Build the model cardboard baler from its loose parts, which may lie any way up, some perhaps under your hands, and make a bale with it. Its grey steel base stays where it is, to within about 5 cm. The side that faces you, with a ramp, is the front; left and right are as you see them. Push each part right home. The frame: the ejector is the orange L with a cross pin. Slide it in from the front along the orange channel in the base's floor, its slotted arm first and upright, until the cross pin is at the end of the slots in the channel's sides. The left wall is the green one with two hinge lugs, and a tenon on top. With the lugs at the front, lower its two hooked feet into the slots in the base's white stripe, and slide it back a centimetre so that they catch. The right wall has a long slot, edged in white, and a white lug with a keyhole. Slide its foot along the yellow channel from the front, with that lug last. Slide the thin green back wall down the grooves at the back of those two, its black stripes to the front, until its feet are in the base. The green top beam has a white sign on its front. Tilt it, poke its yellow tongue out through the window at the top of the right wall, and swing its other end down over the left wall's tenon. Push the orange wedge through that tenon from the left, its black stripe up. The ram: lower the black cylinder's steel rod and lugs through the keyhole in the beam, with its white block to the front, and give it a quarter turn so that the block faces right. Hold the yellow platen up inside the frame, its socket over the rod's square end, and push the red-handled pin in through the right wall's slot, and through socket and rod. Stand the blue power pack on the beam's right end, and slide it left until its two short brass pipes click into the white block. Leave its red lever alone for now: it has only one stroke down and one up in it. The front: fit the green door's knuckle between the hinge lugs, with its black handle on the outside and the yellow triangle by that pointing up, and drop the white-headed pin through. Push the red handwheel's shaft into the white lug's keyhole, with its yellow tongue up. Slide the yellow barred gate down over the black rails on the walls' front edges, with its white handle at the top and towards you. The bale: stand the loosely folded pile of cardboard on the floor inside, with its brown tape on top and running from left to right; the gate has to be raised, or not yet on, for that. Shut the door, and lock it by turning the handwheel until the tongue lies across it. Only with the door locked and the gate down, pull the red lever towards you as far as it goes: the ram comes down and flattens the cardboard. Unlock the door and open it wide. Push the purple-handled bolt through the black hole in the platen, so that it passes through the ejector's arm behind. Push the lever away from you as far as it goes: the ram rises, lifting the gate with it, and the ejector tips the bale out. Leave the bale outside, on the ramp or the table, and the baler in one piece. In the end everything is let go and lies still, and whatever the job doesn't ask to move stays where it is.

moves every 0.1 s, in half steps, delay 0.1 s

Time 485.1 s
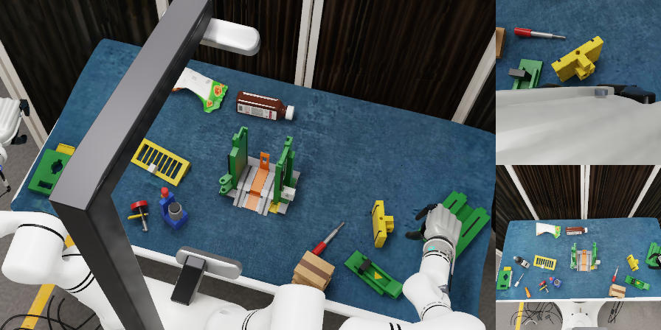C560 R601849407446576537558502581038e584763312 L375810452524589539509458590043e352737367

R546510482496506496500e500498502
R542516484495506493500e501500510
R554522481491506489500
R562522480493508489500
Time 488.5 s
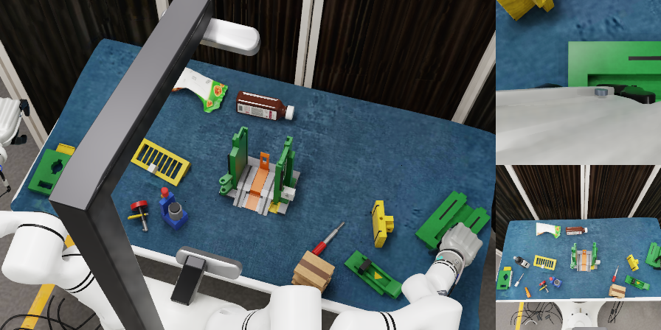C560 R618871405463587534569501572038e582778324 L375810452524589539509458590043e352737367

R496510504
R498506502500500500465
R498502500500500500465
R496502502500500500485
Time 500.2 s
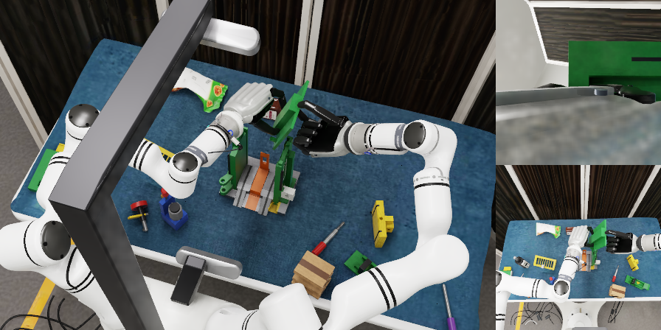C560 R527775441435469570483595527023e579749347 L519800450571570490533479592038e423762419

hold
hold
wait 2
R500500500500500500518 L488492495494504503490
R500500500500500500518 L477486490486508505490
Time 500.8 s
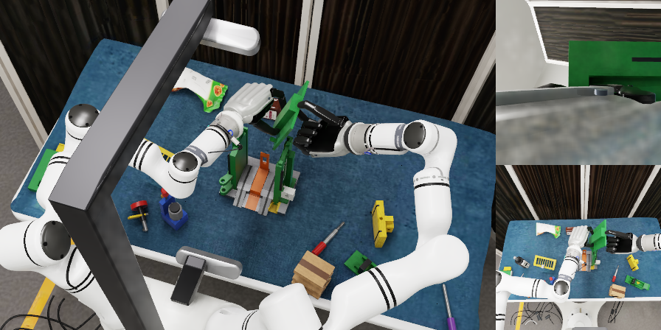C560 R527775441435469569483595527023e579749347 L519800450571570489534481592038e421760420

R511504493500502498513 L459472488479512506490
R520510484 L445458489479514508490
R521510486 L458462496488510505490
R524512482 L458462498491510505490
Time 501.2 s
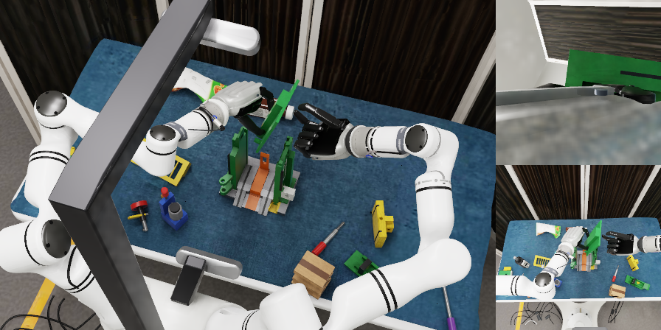C560 R528775439435468569483595527030e580750345 L511796447565572474542496591038e410751420

R528514475 L448462493491516509490
R535516471 L442452501493514509490
R528512476505496492500 L441456511499516510490
R522510480511492485500 L436462518503518512490
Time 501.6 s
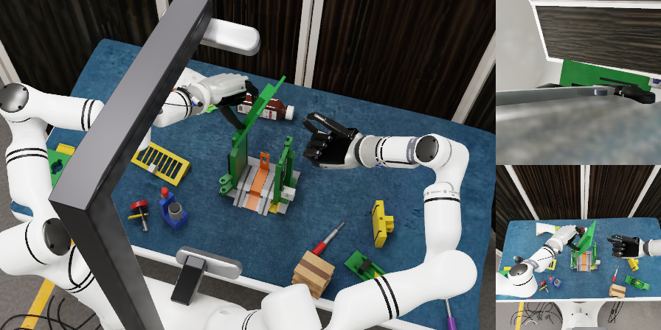C560 R533777435434468568484595528030e581751341 L500789445555575462552505585038e398740417

R517508486509492485500 L444468523503514510490
R513506491512492483500 L451492532499512506490
R509502493514490479500 L452516540497514506490
R507500495514492481500 L452526544495510506490
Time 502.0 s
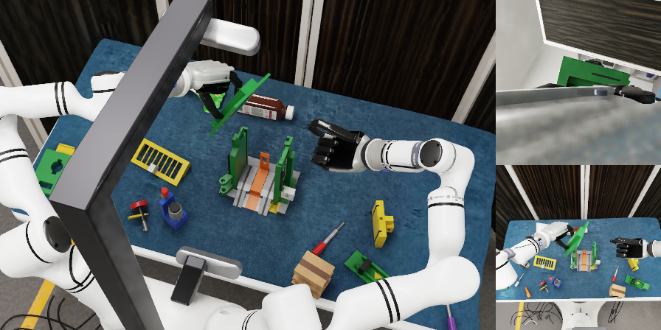C560 R534778432425471559492593536030e582751339 L489786449543580457563508577038e388733412

R504498496516490479500 L462534541492506501490
R500496498520486474500 L468542539488506499490
R498492500521484472500 L473546534486506501490
R494490501521484472500 L483538527484502499490
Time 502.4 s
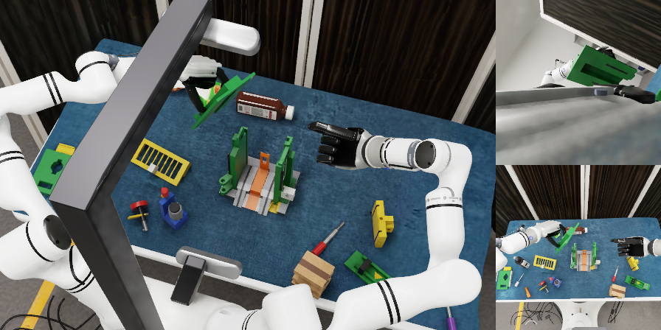C560 R534777431415476548503588548030e582750338 L481794457536579451568514572038e384738412

R490490503523484472500 L494526518488502497490
R488488505523484472500 L495524512490502499490
R485488507523484472500 L497512506494502499490
R483486508523484470500 L500504502
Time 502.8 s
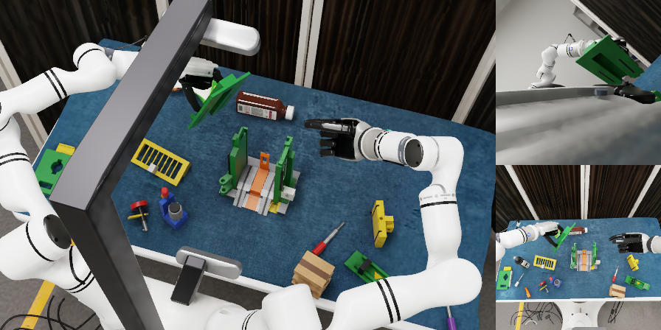C560 R531775432407487534512578562030e582747338 L479799460535575444570518569038e386745414

R483486508523484470500
R483484508523484472500
R481484508523484472500
R479484510523482472500
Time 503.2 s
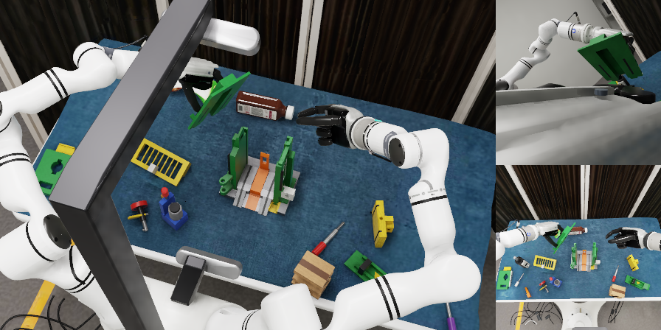C560 R527772433402502521518563575030e581745339 L479799460536575444570519569038e386746414

R479484512525482472500
R479484512525484472500
R479484512523484470500
R477482512523484470500
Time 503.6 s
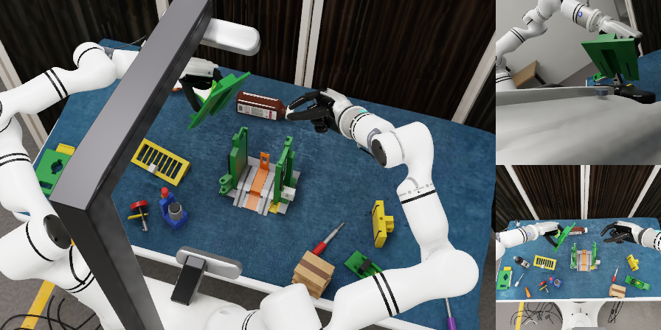C560 R522769435402519510518546587030e580743341 L479799460535575444570519569038e386746414

R477484514523484472500
R477486512523482472500
R477486514523482472500
R475486514523484472500
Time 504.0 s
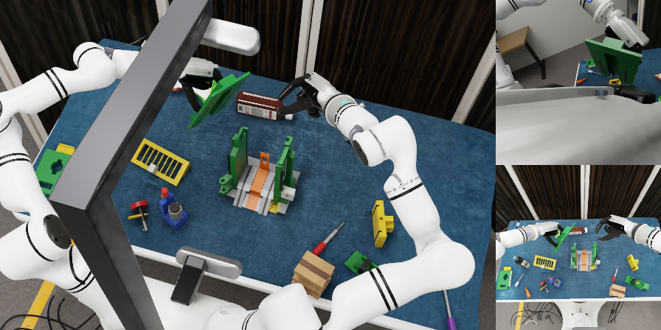C560 R517766437407538502513527595030e578740344 L479799460535575444570519569038e386746414

R475488514523484472500
R477488514523482472500
R476488516523484472500
R474488516523484472500
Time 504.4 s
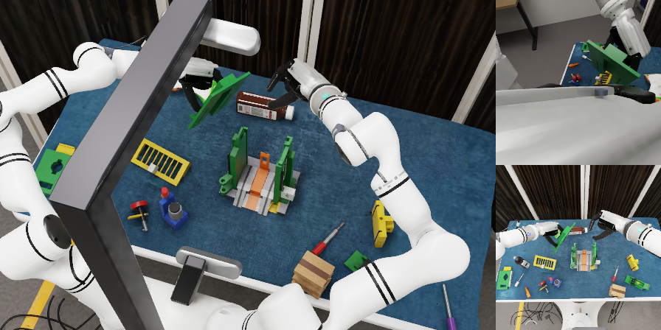C560 R512763440417555499505509599030e576738347 L479799460535575444570519569038e386746414

R473490514523482472500
R474490516523482472500
R474492516523484472500
R472492516522484474500
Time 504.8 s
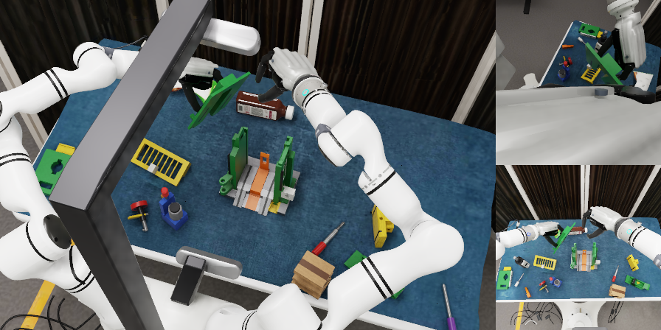C560 R507760443430571500492493599030e574737351 L479799460535575444570519569038e386746414

R473494514523482472500
R475494514523482472500
R474494516523482472500
R474496516520484474500
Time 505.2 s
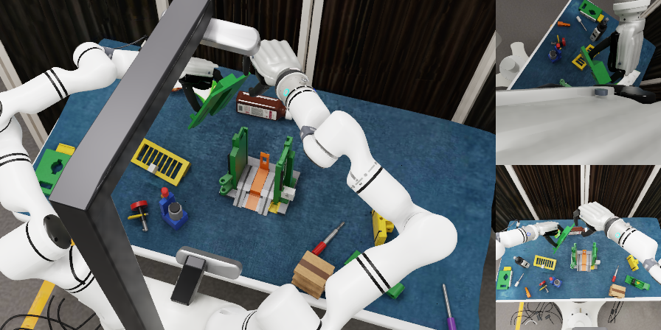C560 R502758446445584505477480595030e572736354 L479799460535575444570519569038e386746414

R474500516520484474500
R475502514523482472500e492512519
R477504514523482472500e492514517
R477506514522482474500
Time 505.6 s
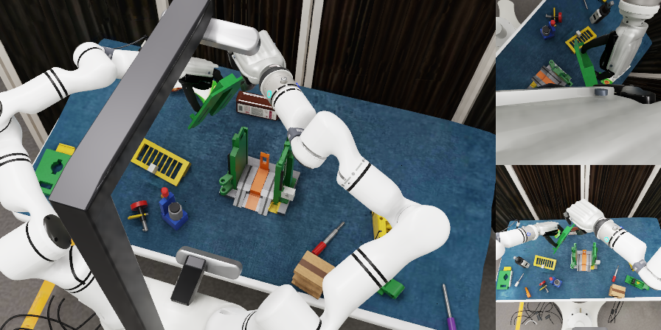C560 R497758449462592513460471587030e570737357 L479799460535575444570519569038e386746414

R481510514520482474500
R483516512520484474500
R487516511518486480500
R491520509516488481500
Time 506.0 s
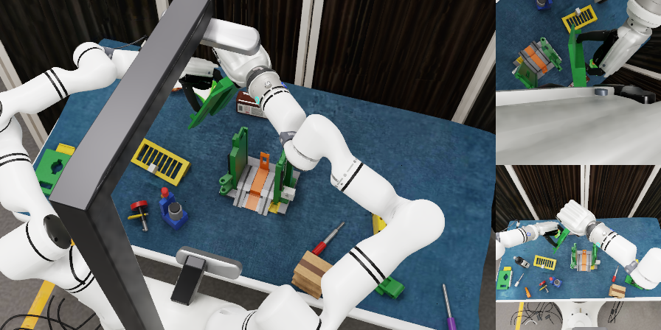C560 R493759451478594524444467576030e569739360 L479799460535575444570519569038e386746414

R499514506507494491500
R502516504
R502516504500500498500
R503520506
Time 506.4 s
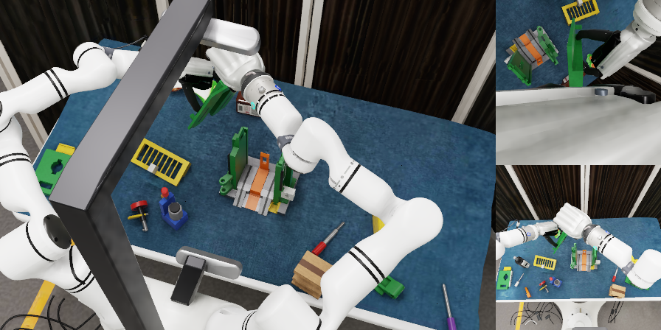C560 R491761452483594528438467571030e569741361 L479799460535575444570519569038e386746414

R503520506
R501520506
R504514504
R504510502
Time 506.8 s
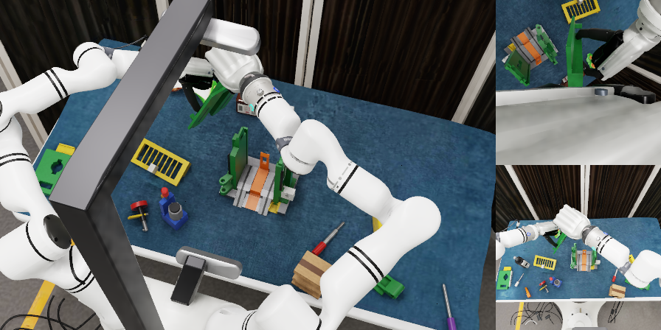C560 R491764453483594529438467571030e568743362 L479799460535575444570519569038e386746414

R506506503
R504506502
R504504502
R504504500
R506504501
R506504503
R506504503
R504504502
R506504503
R506504503
R506504503
R506504503
R506504503
R504502502
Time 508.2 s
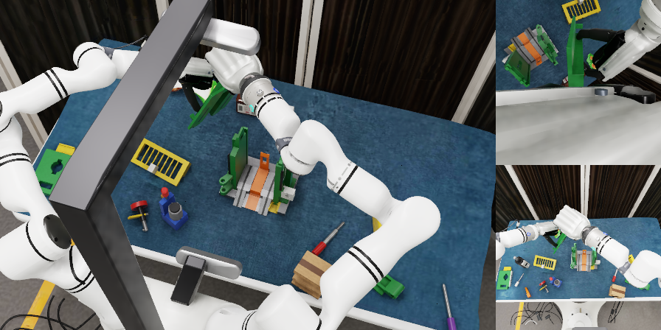C560 R491765453483594528438467571030e568744362 L479799460535575444570519569038e386746414

hold
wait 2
R500514502502500500500
R497526506
R495534506
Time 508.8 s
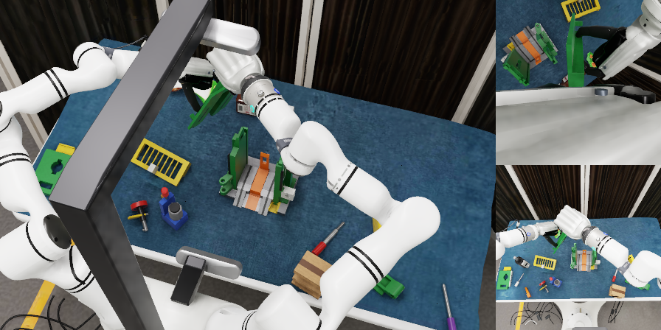C560 R491766454483594529438467572030e568746362 L479799460535575444570519569038e386746414

R495528506500498500500
R498524504
R498518504
R498516504
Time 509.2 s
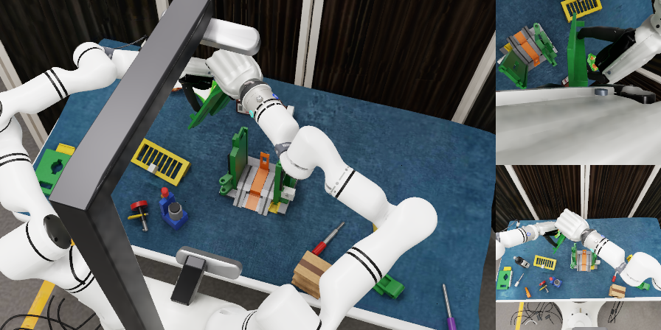C560 R491771455483594529438467571030e568751364 L479799460535575444570519569038e386746414

R498516504
R498510504
R500510504
R498512504
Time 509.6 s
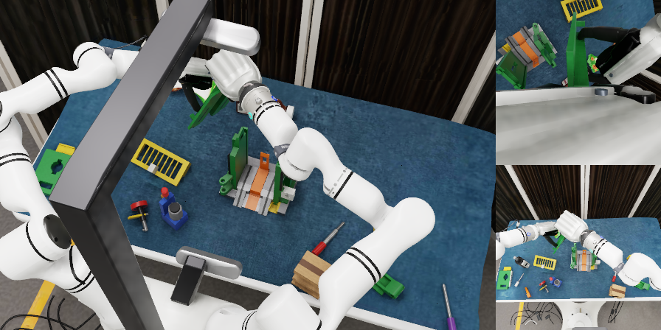C560 R490774456483594529438467571030e568753365 L479799460535575444570519569038e386746414

R498510502500500500466
R500504500500500500466
R500500500500500500483
R500500500500500500483
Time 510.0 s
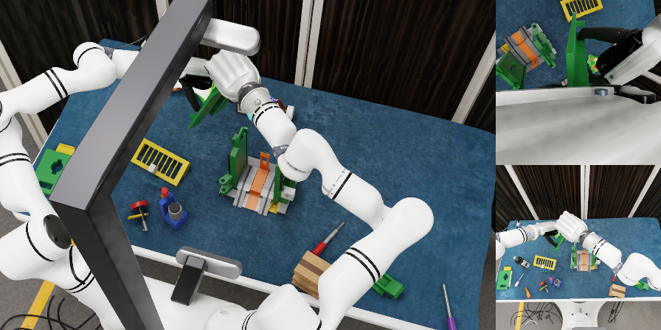C560 R490775456483594529438467571021e567755365 L479799460535575444570519569038e386746414

R500500500500500500483
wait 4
R504500500498508498490 L500500500500500500518
R506500501496518496490 L500500500500500500518
R514498503493528491490 L495490508500500500513
R518494506493532489490 L491482515500500500505
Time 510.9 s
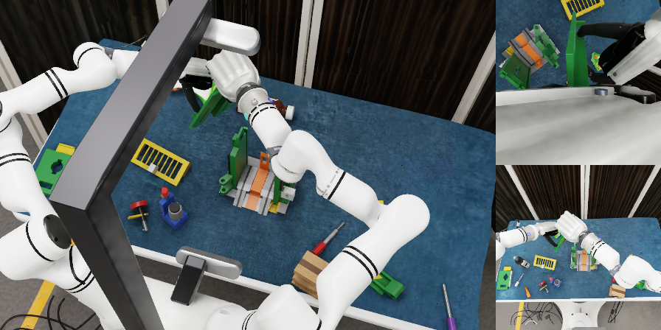C560 R491776456486595528444470577021e565754367 L479799460535575444570518569045e386746414

R528494507491536487490 L484468525
R533498507491536489490 L479460530
R524492504493534491490 L480464526499488510500
R528492507491534489490 L478476520500480518500
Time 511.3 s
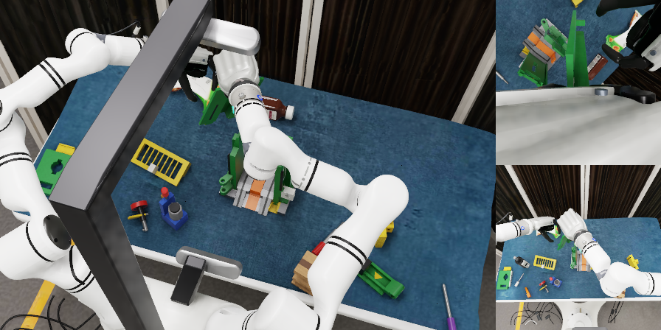C560 R496776457499597522463479590021e556748374 L476793465536575444569519570046e387744414

R526494506491534489490e438456522 L464490515510476525500
R524496506491534491490 L453498510512472523500
R528496507491534489490 L437502506516472522500
R528496507491536491490 L425502505518470518500
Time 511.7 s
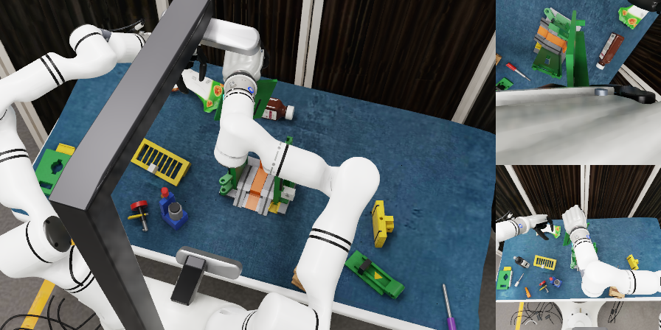C560 R503776459510598514486488598021e544741379 L470790468537581454551524583046e387733411

R512500503494520495490 L447504503513484513500
R508500503496516496490 L446504501511488511500
R514502503495522493490 L436502500511480507500
R514502503495522493490 L429504504513480511500
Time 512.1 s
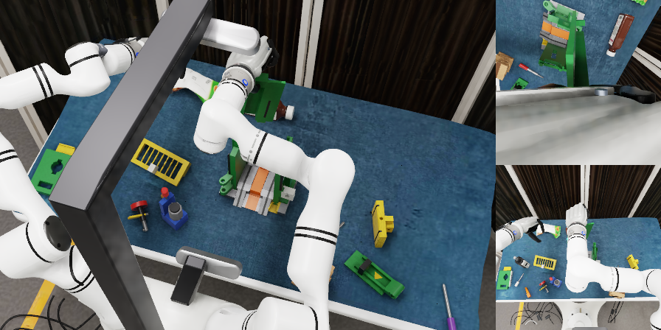C560 R507776459516598507503493600021e534739381 L459790468538587467536519591046e383725405

R510504503495520493490 L428504501513482511500
R514506503495522493490 L426500501513482509500
R514506503495522493490 L415500502513480511500
R504502502496512496490 L450500501507488507500
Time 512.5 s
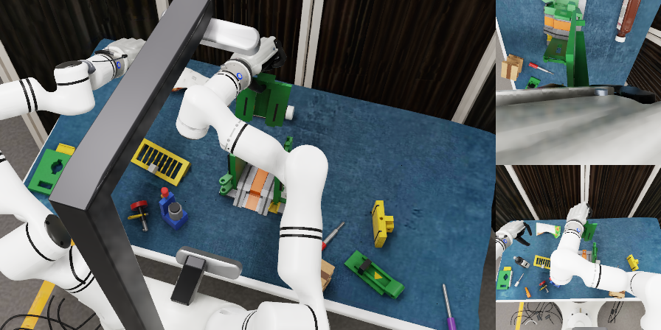C560 R511778460521598499519497598021e524739382 L445790469537591480522512597046e378721399

R500502502498510498490 L451500504507488507500
R504506502498512498490 L439498504512486505500
R506508503496514496490 L419498507513482509500
R502504502498510496490 L445500503507488507500
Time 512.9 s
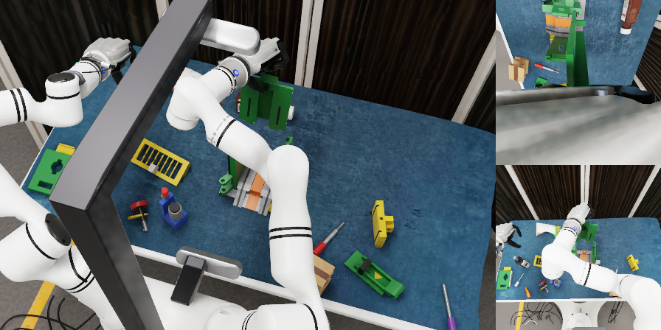C560 R512779460522597494528499596021e517740383 L434790470535593490511506599046e375719395

R496504504500506498490 L447498503509490509500
R498506504500506498490 L437498506511488509500
R500508502498506498490 L419500507513484511500
R498504502 L447500503507490507500
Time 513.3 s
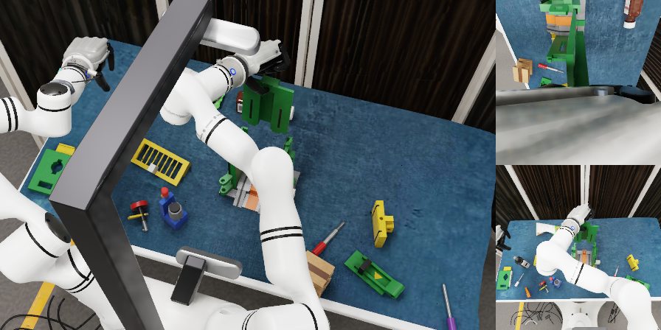C560 R513781460523597491534500594021e512741383 L422789471531595500503499600046e373718391

R498508502 L447502505507490509500
R498512502 L437500510511488509500
R500516502 L421502511511486511500
R502508502 L445504503505490509500
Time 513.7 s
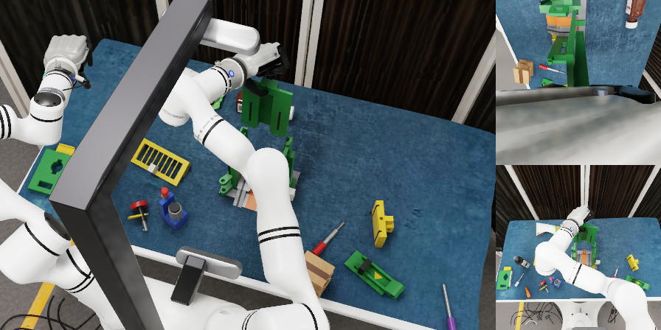C560 R512783460523597491534501594021e510742383 L411788473526596510495491600046e370718388

L447504505507490509500
L437504510511490511500
L421508511513488513500
L447506505507492509500
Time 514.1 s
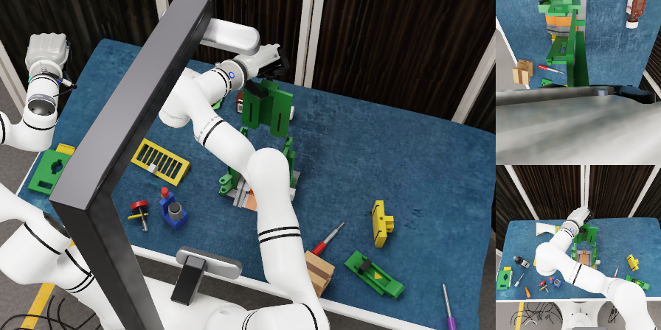C560 R513784460524597491534501594021e511743383 L399788475518597518489484598046e368720387

L449508505507492511500
L437506510511492513500
L421512511513488515500
L445510505507492511500
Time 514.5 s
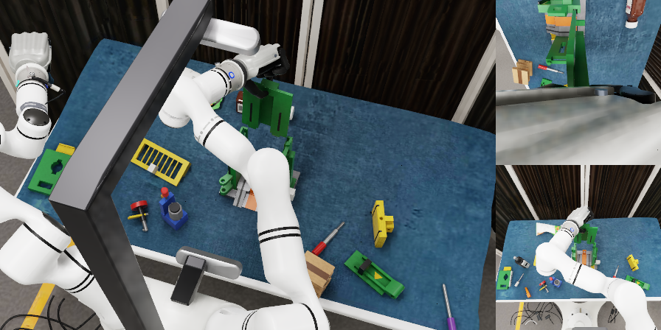C560 R513784460524597491534500594021e511743383 L388789478510596526485475596046e365724386

L449512505507494511500
L439514510513496515500
L421520509514492519500
L447516503507494513500
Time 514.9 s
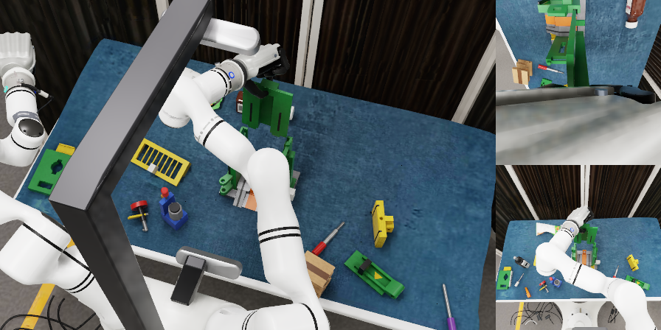C560 R513784460524597491534500594021e511743383 L376790480499594534485466593046e362730386

L454524496509500513500
L447532491514504517500
L431546484512502519500
L461546464507508511500e478532472
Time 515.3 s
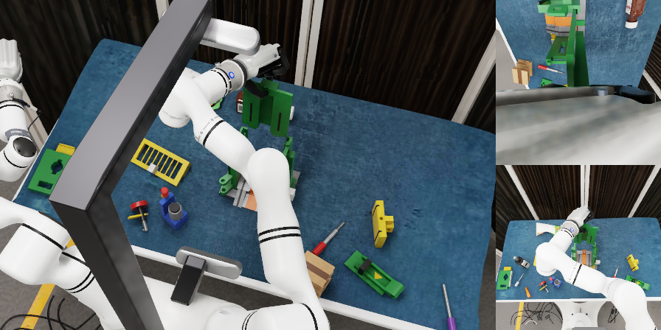C560 R513784460524597491534500594021e511743383 L366795480490590543490456589047e358738384

L489546445502514504500e480518460
L500550436498518502500
L512542435497518494500
L522536436495516489500
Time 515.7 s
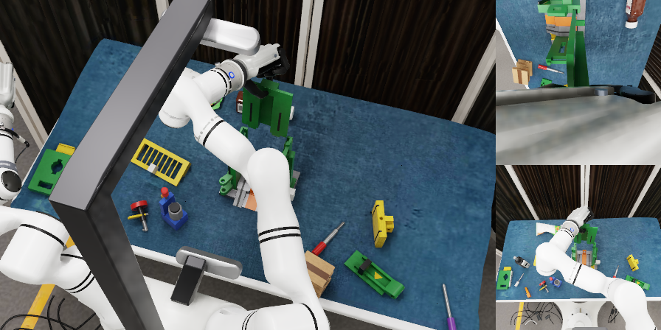C560 R513784460524597491534500594021e511743383 L364803470493588547499453588047e353743376

L525528442495514489500
L516522457495510491500
L515516465495510489500
L517510469497510490500
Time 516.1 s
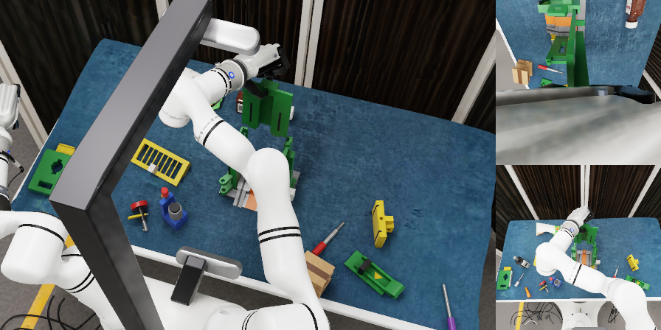C560 R513784460524597491534500594021e511743383 L369807461505589545504455589047e352743369

L515512471497508492500
L512510477497506492500
L510508481497506494500
L505506486496504496500
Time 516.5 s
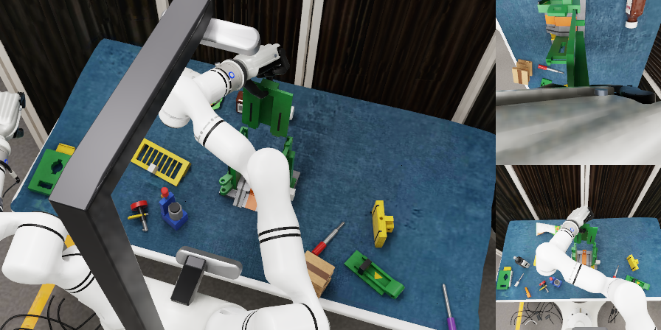C560 R513784460524597491534500594021e511743383 L372808456514589543506456590047e351741366

L505506488496504496500
L507506487499506494500
L507506485499508492500
L503506484497508492500
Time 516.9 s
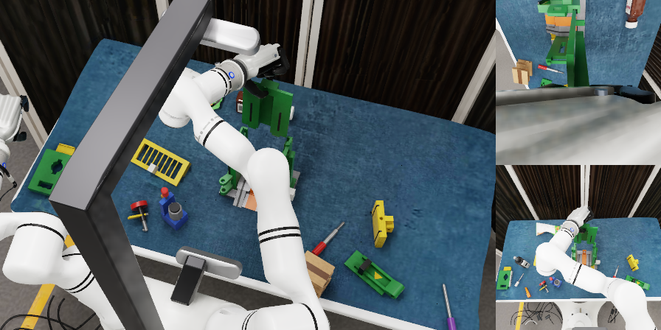C560 R513784460524597491534500594021e511743383 L374809454521589541507456590047e351740364

L501506492
L496504496
L498504498
hold
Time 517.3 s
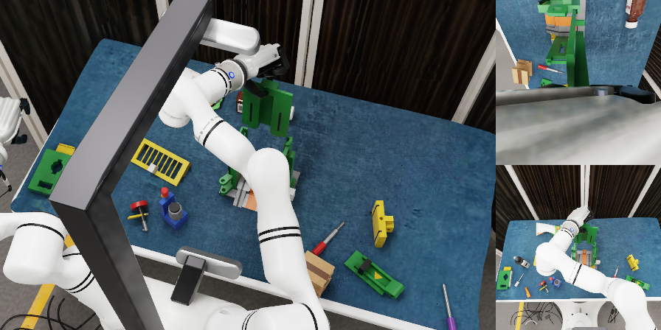C560 R513784460524597491534500594021e510743383 L375809453524588540509457590047e351739363

L498504498
L500502498
L500502498
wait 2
R500506500500502498490
R498512500498502496490
R496516500499502494490
R494516499
R496512500
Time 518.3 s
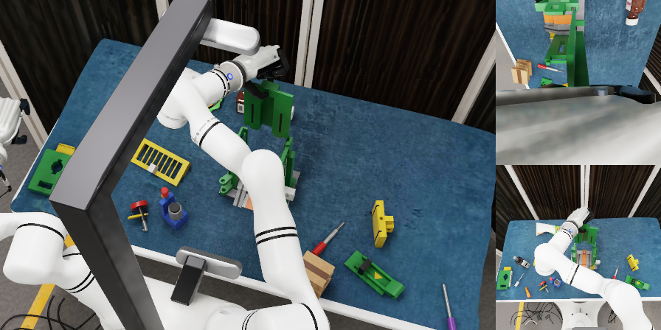C560 R513786461526596490536500593021e509744383 L375810452524589540509457590047e351739363

R498508500
R498508500
R498508500
R500508498
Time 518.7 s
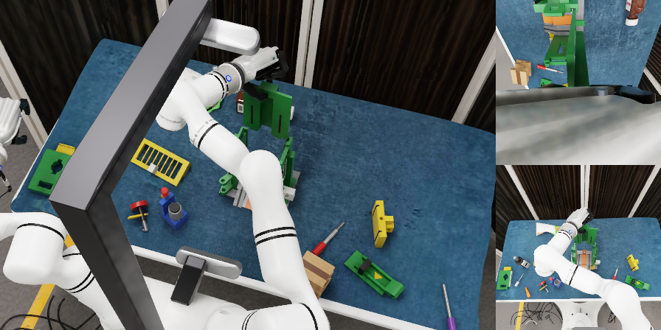C560 R512787461526596491536499593021e508745383 L375810452524589540509457590047e351739363

R500508498
R500508498
R500508498
R500508498
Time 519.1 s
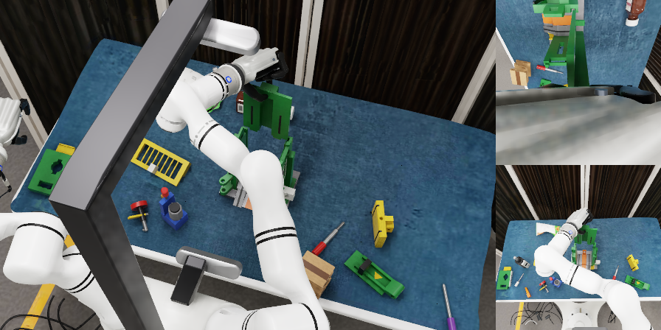C560 R512788461526596491535499594021e508745383 L375810452524589540509457590047e351739363

R500508498
R500510498
R498510498
R500510498
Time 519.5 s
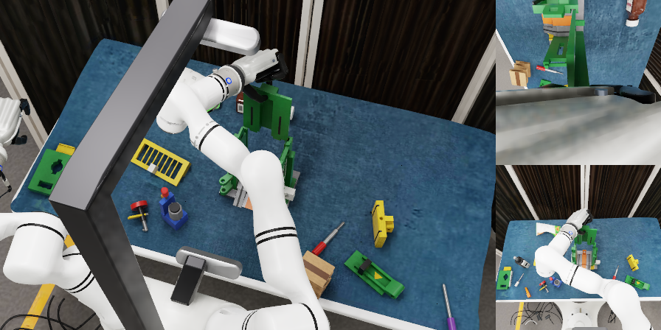C560 R512789461526596491535499594021e509746383 L375810452524589540509457590047e351739363

R500510500
R500508500
R498506498
hold
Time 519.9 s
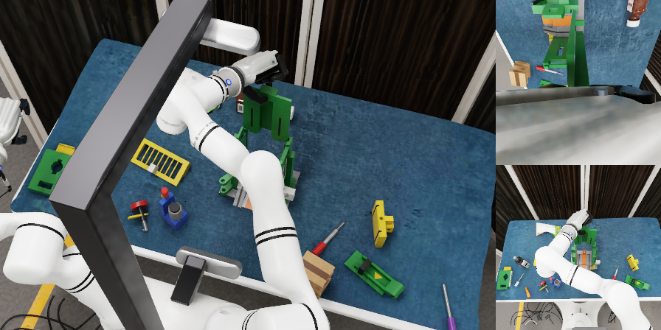C560 R512790461526596491535499594021e509747383 L375810452524589540509457590047e351739363

hold
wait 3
R504504498
R506508499
R506508499
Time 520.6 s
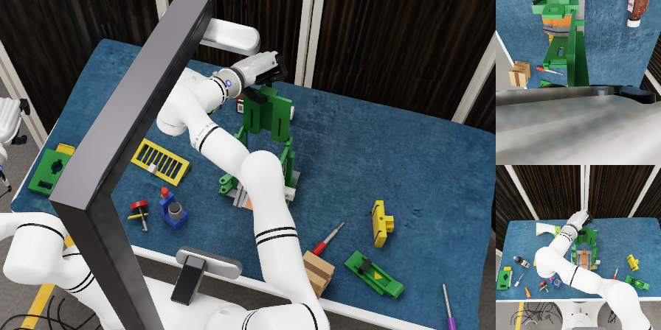C560 R512791461527596491535499594021e509747383 L375810452524589540509457590047e351739363

R504504500
R500504500
hold
R500504500
